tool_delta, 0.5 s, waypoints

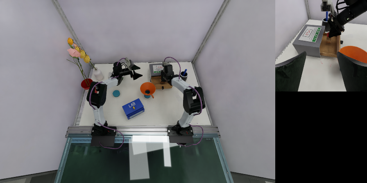R 212 852 625, -5 68 73, -100 1 -8, 24. L -5 742 621, 97 0 25, 25 0 -97, 79. Camera 962, -3 87 50, 100 3 0

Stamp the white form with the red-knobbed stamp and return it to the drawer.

R495500511500494499487 L500500500500500500501
